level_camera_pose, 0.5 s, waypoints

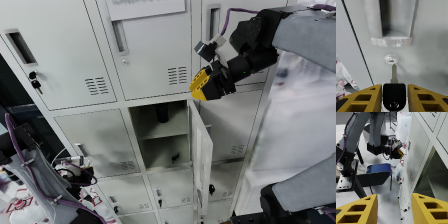R 53 180 362, -91 41 0, -1 -2 100, 30. L -443 579 438, -7 38 92, 100 -2 8, 21. Camera 727, -6 56 83, 100 10 0
R513545340409541500499498600030 L389645359493538592600498508021

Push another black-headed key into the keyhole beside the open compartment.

L388645360493538592600498509000
